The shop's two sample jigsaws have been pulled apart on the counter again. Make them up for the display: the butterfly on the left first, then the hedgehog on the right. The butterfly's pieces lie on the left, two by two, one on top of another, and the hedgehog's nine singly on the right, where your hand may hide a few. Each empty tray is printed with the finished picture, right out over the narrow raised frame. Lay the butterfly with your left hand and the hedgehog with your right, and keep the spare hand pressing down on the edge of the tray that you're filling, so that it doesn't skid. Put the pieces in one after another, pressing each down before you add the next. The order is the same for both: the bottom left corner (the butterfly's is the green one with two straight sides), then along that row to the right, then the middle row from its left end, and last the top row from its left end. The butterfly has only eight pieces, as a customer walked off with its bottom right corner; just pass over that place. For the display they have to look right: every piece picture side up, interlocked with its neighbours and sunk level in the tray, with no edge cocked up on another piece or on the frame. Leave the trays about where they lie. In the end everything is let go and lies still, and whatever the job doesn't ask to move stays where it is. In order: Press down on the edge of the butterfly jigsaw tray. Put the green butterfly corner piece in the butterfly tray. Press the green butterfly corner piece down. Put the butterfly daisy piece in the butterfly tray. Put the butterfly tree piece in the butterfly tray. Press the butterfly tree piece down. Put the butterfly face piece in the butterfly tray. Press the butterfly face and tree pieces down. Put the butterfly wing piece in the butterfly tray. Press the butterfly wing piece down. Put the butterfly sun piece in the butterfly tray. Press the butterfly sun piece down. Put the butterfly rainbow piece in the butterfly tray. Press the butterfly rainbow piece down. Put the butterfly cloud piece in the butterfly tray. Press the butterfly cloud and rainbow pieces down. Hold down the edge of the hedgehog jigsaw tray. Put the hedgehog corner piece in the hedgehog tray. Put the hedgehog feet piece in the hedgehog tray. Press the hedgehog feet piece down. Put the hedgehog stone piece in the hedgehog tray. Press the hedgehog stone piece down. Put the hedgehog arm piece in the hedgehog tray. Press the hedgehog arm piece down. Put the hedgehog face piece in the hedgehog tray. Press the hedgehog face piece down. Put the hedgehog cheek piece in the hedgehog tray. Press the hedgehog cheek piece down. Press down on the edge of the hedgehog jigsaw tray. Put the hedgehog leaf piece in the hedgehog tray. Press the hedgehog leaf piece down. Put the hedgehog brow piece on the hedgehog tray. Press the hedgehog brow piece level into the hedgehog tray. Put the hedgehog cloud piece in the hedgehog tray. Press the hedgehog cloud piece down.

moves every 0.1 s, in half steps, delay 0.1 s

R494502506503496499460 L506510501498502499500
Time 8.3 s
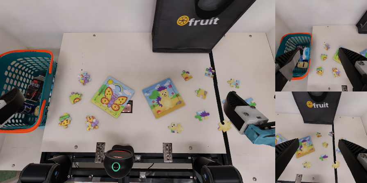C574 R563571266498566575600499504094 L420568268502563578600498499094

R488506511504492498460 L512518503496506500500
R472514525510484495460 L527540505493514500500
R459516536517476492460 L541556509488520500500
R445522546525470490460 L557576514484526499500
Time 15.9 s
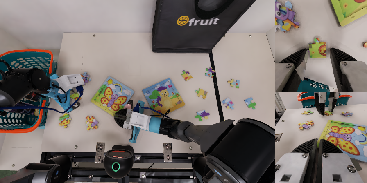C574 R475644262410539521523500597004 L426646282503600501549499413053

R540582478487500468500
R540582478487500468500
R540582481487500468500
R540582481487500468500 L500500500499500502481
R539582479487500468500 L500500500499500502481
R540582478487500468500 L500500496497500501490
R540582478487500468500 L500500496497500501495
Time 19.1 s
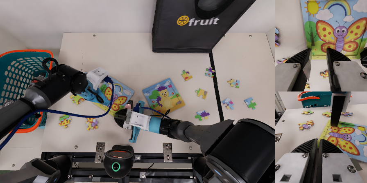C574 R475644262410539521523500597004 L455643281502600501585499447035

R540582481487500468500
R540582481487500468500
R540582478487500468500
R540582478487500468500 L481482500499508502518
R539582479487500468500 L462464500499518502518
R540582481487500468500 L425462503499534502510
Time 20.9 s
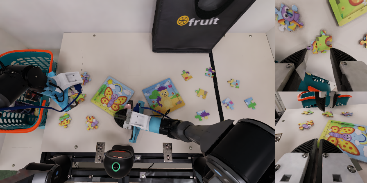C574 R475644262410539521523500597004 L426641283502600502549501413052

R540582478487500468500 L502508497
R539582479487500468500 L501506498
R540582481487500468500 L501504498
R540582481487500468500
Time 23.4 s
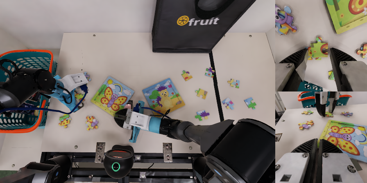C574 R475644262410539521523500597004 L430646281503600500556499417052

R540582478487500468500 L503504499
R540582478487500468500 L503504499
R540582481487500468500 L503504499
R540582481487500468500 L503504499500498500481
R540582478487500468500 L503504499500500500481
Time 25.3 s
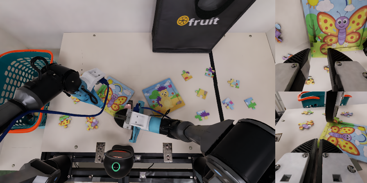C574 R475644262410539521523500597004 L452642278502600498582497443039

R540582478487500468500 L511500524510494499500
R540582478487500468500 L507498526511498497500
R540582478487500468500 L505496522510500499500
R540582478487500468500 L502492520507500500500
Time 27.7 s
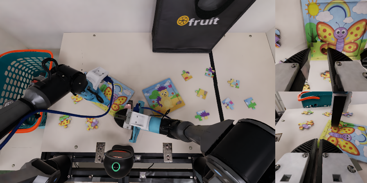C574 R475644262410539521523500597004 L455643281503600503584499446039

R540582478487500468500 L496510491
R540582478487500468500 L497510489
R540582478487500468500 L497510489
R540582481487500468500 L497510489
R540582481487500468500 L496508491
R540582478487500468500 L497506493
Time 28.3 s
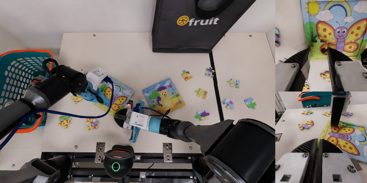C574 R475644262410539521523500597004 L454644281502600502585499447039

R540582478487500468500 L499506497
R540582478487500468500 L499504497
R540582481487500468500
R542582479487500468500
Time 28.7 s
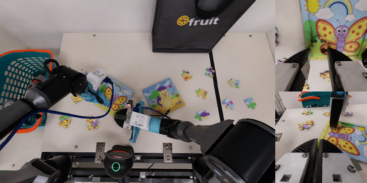C574 R475644262410539521523500597004 L454644280502600502585499447039

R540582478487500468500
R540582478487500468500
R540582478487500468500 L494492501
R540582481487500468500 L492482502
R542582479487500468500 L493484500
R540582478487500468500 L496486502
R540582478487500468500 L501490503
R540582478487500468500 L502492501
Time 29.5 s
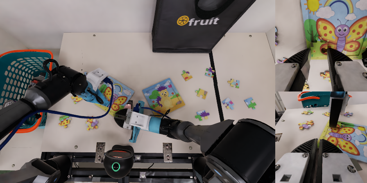C574 R475644262410539521523500597004 L454644280502600501585499447039

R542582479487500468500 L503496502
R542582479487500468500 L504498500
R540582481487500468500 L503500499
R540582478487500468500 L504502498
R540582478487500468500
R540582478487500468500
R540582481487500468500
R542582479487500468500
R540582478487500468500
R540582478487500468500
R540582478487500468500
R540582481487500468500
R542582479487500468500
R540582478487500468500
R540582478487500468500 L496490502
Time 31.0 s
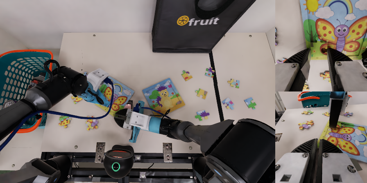C574 R475644262410539521523500597004 L454645280502600502585499447039

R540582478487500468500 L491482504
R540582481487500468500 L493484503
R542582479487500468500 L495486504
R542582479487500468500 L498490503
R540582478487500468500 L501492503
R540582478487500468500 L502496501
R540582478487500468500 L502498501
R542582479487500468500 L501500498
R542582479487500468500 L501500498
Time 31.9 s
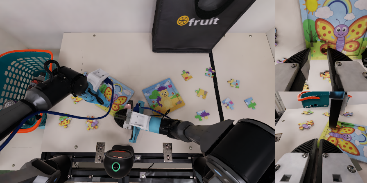C574 R475644262410539521523500597004 L454645280502600502585499447039

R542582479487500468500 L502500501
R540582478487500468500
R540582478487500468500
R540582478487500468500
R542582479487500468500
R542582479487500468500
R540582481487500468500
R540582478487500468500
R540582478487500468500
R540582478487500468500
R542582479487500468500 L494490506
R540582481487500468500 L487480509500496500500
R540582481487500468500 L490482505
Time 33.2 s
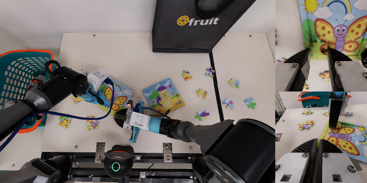C574 R475644262410539521523499597004 L455644280502600502585499447039

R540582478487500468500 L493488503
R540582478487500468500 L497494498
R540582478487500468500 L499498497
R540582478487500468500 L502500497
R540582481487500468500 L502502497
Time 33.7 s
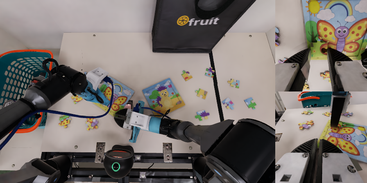C574 R475644262410539521523499597004 L454644281502600502585499448039

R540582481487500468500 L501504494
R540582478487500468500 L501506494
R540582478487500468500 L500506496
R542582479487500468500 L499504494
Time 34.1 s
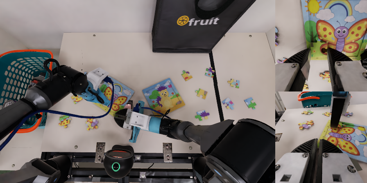C574 R475644262410539521523499597004 L455644281502600502586499449039

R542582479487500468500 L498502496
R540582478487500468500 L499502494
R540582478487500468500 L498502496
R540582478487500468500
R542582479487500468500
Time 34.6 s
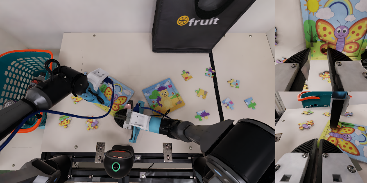C574 R475644262410539521523499597004 L454645280502600501586499449039

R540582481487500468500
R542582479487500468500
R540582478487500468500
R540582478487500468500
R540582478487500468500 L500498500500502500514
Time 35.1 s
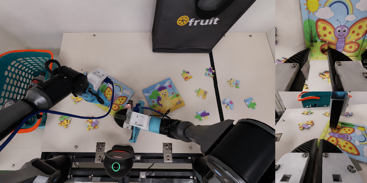C574 R475644262410539521523499597004 L454645280502600501586499449039

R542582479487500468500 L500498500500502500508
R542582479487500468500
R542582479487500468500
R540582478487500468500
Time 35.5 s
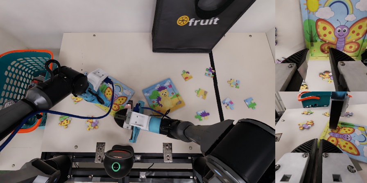C574 R475644262410539521523499597004 L454645280502600501586499449047

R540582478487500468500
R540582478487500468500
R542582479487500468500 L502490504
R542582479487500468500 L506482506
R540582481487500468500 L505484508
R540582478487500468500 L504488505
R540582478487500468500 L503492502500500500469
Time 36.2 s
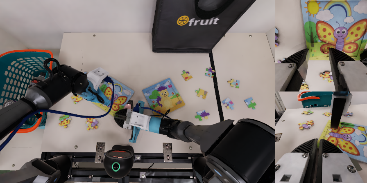C574 R475644262410539521523499597004 L455644281502600502585499448047

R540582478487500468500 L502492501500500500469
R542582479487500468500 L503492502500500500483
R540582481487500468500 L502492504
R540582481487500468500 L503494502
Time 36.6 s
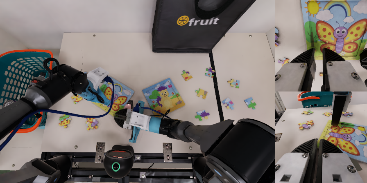C574 R475644262410539521523499597004 L455643281502600502585499448017

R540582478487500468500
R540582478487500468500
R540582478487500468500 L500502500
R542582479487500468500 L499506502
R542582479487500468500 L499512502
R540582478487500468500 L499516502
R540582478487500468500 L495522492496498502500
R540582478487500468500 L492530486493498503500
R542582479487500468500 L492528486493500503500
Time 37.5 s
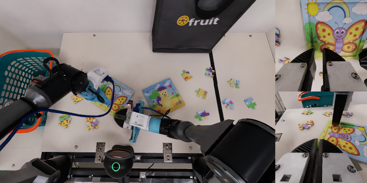C574 R475644262410539521523499597004 L455643281502600501585499448017

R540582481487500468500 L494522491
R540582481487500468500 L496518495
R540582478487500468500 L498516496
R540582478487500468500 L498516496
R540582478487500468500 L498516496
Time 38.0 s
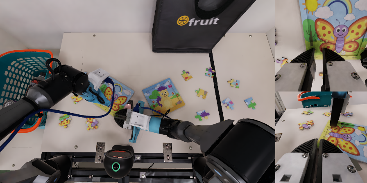C574 R475644262410539521523499597004 L455645280501600500585499448017

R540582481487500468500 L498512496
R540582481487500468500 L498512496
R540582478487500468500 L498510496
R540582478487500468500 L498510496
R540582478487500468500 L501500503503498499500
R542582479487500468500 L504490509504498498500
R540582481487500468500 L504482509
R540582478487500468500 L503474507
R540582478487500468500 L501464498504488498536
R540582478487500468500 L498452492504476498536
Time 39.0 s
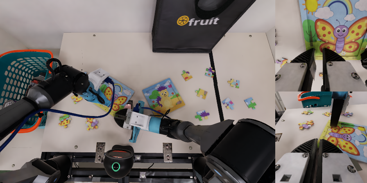C574 R475644262410539521523499597004 L455645280501600500585499448017

R540582481487500468500 L494450475504450498521
R542582479487500468500 L490456456501430498500
R540582478487500468500 L484468438500410500500
R540582478487500468500 L477478427498396499500
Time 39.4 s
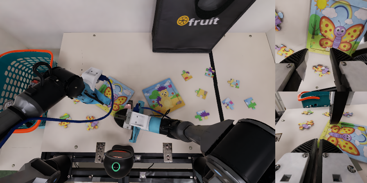C574 R475644262410539521523499597004 L454639276502600503597498474051

R540582478487500468500 L475488423498388499500
R540582481487500468500 L474494425500386500500
R542582479487500468500 L477502431499394502500
R542582479487500468500 L481508441500404500500
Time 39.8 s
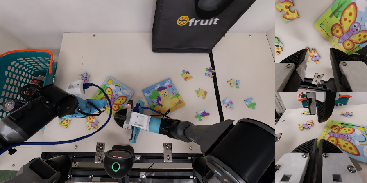C574 R475644262410539521523499597004 L451638263501600502594499535051

R540582478487500468500 L483512459502428501500
R540582478487500468500 L488514474502448501500
R540582478487500468500 L495510490504472500500
R542582479487500468500 L498508499506486499500
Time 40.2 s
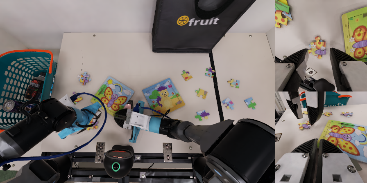C574 R475644262410539521523499597004 L449641254498600499573502569051

R540582481487500468500 L500500504506494499500
R542582479487500468500 L499496506506498499500
R540582478487500468500 L499492506
R540582478487500468500 L498492503
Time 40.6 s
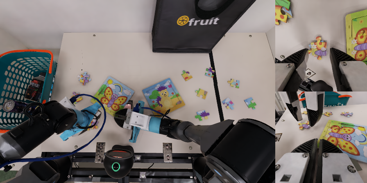C574 R475644262410539521523499597004 L449643254498600500570501572051

R540582478487500468500 L498492503
R542582479487500468500 L498492503
R542582479487500468500 L498494503
R542582479487500468500 L499496502
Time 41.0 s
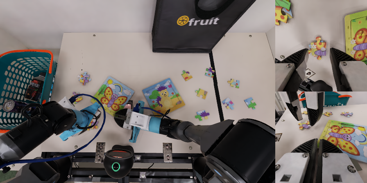C574 R475644262410539521523499597004 L449642254499600502570500572051

R540582478487500468500
R540582478487500468500
R540582478487500468500
R542582479487500468500 L501510498
R542582479487500468500 L502522497
R540582481487500468500 L499524497
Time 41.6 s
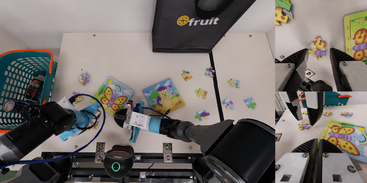C574 R475644262410539521523499597004 L449643254499600502570499572051

R540582478487500468500 L499524497
R540582478487500468500 L500516500
R540582478487500468500 L500512500
R542582479487500468500 L498508499
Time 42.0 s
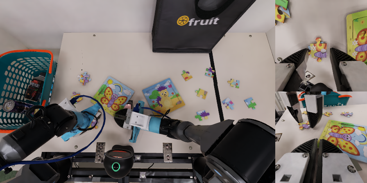C574 R475644262410539521523499597004 L449645254499600503570498572051

R542582479487500468500 L498508499
R540582481487500468500 L498508499
R540582478487500468500 L498508499
R540582478487500468500 L498506499
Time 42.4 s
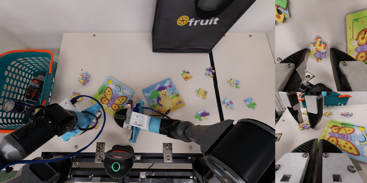C574 R475644262410539521523499597004 L449645254499600503570498572051

R540582478487500468500 L498504499
R542582479487500468500
R542582479487500468500
R540582481487500468500 L498502499500500500482
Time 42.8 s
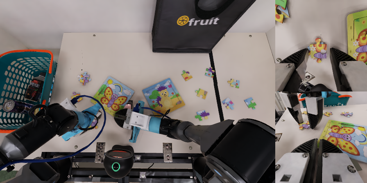C574 R475644262410539521523499597004 L449646254499600502570499572051

R540582478487500468500 L498500499500500500482
R540582478487500468500 L500500500500500500490
R540582478487500468500 L501502498500500500495
R542582479487500468500 L501502498500500500495
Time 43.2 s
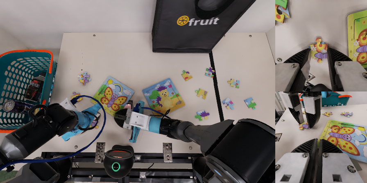C574 R475644262410539521523499597004 L449646254499600502570499572039

R542582479487500468500 L500502500500500500495
R542582479487500468500 L500494500500500500505
R540582478487500468500 L500486500
R540582478487500468500 L512464522500494500500
R540582478487500468500 L530442547501488498500
R542582479487500468500 L551444584501478498500
R542582479487500468500 L565460607500472500500
R542582479487500468500 L561488599498472499500
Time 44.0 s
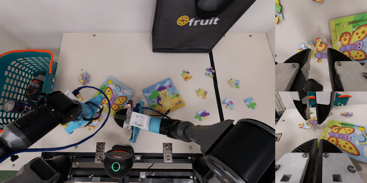C574 R475644262410539521523499597004 L455639263499600503565498576039

R540582478487500468500 L551506581498474499500
R540582478487500468500 L529512544497484501500
R540582478487500468500 L518510516498490499500
R542582479487500468500 L511506502
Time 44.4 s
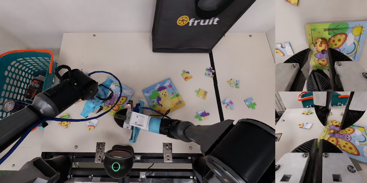C574 R475644262410539521523499597004 L462641275498600502556500583039

R542582479487500468500 L511504502
R542582479487500468500 L509502501
R540582478487500468500 L507502500
R540582478487500468500 L506498499
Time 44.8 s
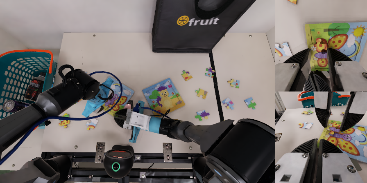C574 R475644262410539521523499597004 L462643276498600502554500584039

R540582478487500468500 L507498497
R542582479487500468500 L507496497
R542582479487500468500 L507496497
R542582479487500468500 L506496499
R540582478487500468500 L503496499
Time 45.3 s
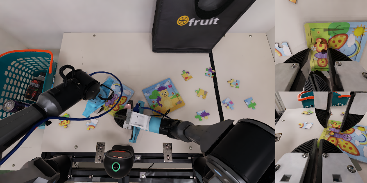C574 R475644262410539521523499597004 L463643275498600501554500584039

R540582478487500468500
R540582478487500468500
R542582479487500468500
R542582479487500468500
R540582481487500468500
R540582478487500468500
R540582478487500468500
R540582478487500468500 L504502500502502501500
R542582479487500468500 L508506498
R540582481487500468500 L508510498
R540582481487500468500 L506512499500502500500
R540582478487500468500 L503512499
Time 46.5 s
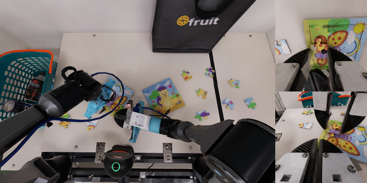C574 R475644262410539521522499597004 L465643275498600502554499584039

R540582478487500468500 L499510497
R540582478487500468500 L496510495
R542582479487500468500 L495510497
R540582481487500468500 L495510497
R542582479487500468500 L495510497
R540582478487500468500 L497510498
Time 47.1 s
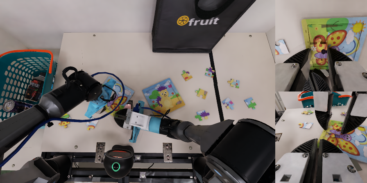C574 R475644262410539521522499597004 L465643275499600503554499584039

R540582478487500468500 L497506498
R540582478487500468500 L498504499
R542582479487500468500
R542582479487500468500
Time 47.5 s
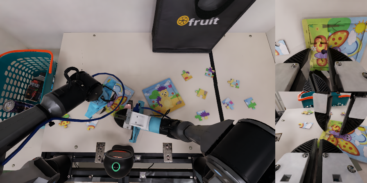C574 R475644262410539521522499597004 L465644275498600502554500584039

R540582478487500468500
R540582478487500468500
R540582478487500468500 L493492503
R542582479487500468500 L489482507
R542582479487500468500 L491484506
R542582479485500467500 L496486507
R540582478485500467500 L502490504
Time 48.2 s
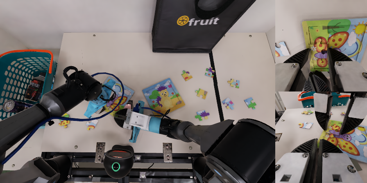C574 R475644262410539521522499597004 L464644275498600501555500583039

R539582479487500468500 L503492502
R540582478487500468500 L506494501
R540582481487500468500 L506498501
R540582481487500468500 L506500501
R542582479487500468500 L506502501
R540582478487500468500 L503500499
R540582478487500468500 L503500499
R540582478486500470500
R542582479486500470500
R540582478487500468500
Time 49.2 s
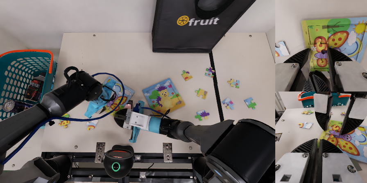C574 R475644262410539521522499597004 L464644275498600502555500583039

R540582478486500470500
R540582478484500469500
R540582478486500470500
R540582478487500468500
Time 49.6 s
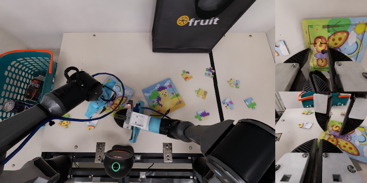C574 R475644262410539521522499597004 L464644275498600502555500584039

R540582478487500468500
R540582478486500470500 L500500500500500500514
R540582478486500470500 L500500500500500500508
R540582478487500468500
R540582478486500470500
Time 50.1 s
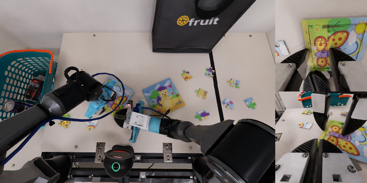C574 R475644262410539521522499597004 L464644275498600502555500584048

R540582478484500469500
R540582478486500470500
R540582478487500468500
R540582478487500468500 L500494500
R540582478486500470500 L500488500
R540582478486500470500 L500488500
R540582478487500468500 L501488503
R540582478487500468500 L501488503502500501470
R540582478486500470500 L501488503500500500470
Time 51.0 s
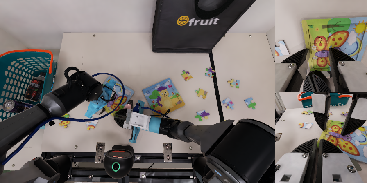C574 R475644262410539521522499597004 L465644275498600502555500584040

R542582479484500469500 L501488503501500498483
R540582478486500470500 L501488503
R540582478487500468500 L501490503
R540582478487500468500 L501494503
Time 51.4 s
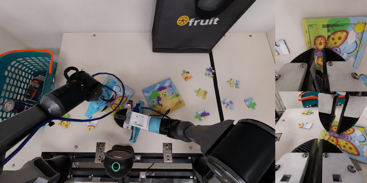C574 R475644262410539521522499597004 L465644275498600502555499584017

R540582478486500470500
R540582478486500470500 L499502502
R540582478487500468500 L500506500
R540582478486500470500 L500510500
R540582478484500469500 L500516500
R540582478486500470500 L498522496498502503500
R540582478487500468500 L493528489494502506500
R540582478487500468500 L493526489495500504500
